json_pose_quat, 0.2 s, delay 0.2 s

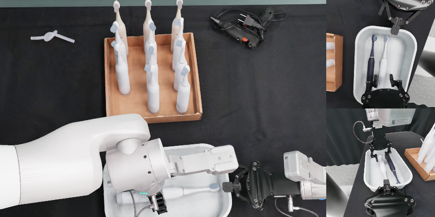R 369 -120 76, 3 96 -29, 100 -4 -1, 0. L 365 15 71, 7 -11 -99, -97 -24 -4, 38. Camera 171 7 978, 37 0 -93, -1 -100 0
{"right": {"position": [0.369, -0.120, 0.076], "rotation": [0.416, -0.582, -0.555, -0.425], "gripper": 0.000}, "left": {"position": [0.365, 0.015, 0.071], "rotation": [0.022, 0.786, -0.615, 0.063], "gripper": 0.038}}

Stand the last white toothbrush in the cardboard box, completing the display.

{"right": {"position": [0.368, -0.120, 0.076]}, "left": {"position": [0.363, 0.014, 0.062], "rotation": [0.004, 0.739, -0.674, 0.000]}}
